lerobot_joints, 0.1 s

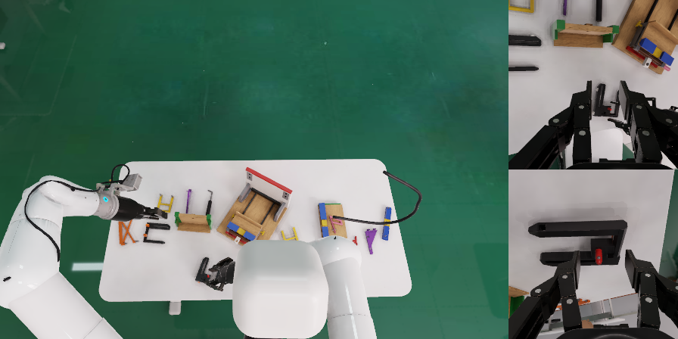R joints -73 93 32 70 54 -9 138, 338 168 38, 4 62 -78, -96 24 14, 47. L joints 27 -47 -19 -49 15 70 -70, 476 317 295, 24 -36 -90, -1 -93 37, 28. Camera 75 8 1393, 47 1 -88, 4 -100 1
{"right_j1.pos": -72.9, "right_j2.pos": 92.9, "right_j3.pos": 32.2, "right_j4.pos": 70.4, "right_j5.pos": 54.1, "right_j6.pos": -9.3, "right_j7.pos": 137.5, "right_grip.pos": 45, "left_j1.pos": 26.7, "left_j2.pos": -47.5, "left_j3.pos": -19.1, "left_j4.pos": -48.8, "left_j5.pos": 15.2, "left_j6.pos": 69.7, "left_j7.pos": -69.6, "left_grip.pos": 27}

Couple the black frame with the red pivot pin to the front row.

{"right_j1.pos": -74.4, "right_j2.pos": 94.9, "right_j3.pos": 30.9, "right_j4.pos": 67.7, "right_j5.pos": 54.3, "right_j6.pos": -10.4, "right_j7.pos": 138.7, "right_grip.pos": 46, "left_j1.pos": 26.7, "left_j2.pos": -47.5, "left_j3.pos": -19.1, "left_j4.pos": -48.8, "left_j5.pos": 15.2, "left_j6.pos": 69.7, "left_j7.pos": -69.6, "left_grip.pos": 28}
